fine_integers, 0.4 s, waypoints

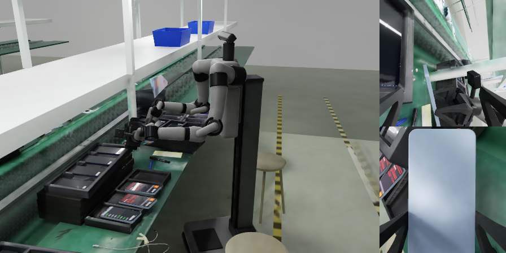R 497 -83 141, 48 58 -66, 26 -81 -53, 77. L 572 55 236, 38 -89 -25, -25 -36 90, 89. Base. Camera 617 1731 883, -20 -92 -34, -98 21 0
49737,-8264,14096,-24095,-1274,-7409,7651,57235,5517,23555,18557,234,5477,8945,0,0,0

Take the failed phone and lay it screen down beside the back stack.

52375,-11239,8144,-28469,-2581,-7138,6053,60814,5471,22777,22323,-1587,5506,9000,0,-1,-2
